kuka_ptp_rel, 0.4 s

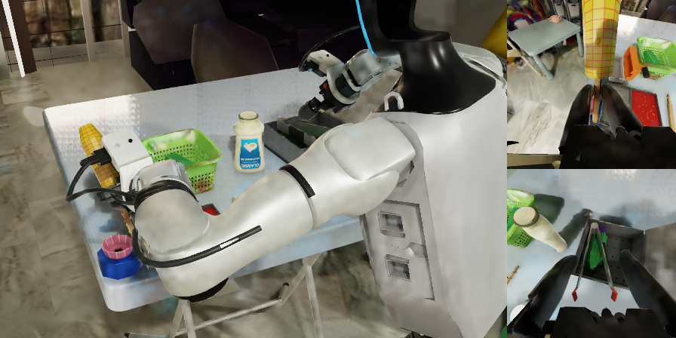R joints -41 -79 20 0 102 45 -32, 347 -281 110, 68 -8 -72, -12 -99 0, 69. L joints -43 73 -34 -15 -90 24 30, 366 179 120, 83 -15 -54, -16 -99 3, 9. Camera -261 594 571, 58 -66 -48, -75 -66 0

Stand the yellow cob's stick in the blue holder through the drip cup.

R: PTP_REL {A1 -0.29, A2 0.37, A3 -0.45, A4 0.48, A5 -0.31, A6 0.67, A7 0.12}
R: GRIP(69.6)
L: PTP_REL {A1 0.45, A2 -5.24, A3 -2.09, A4 5.37, A5 7.48, A6 -5.79, A7 -0.63}
L: GRIP(0.0)
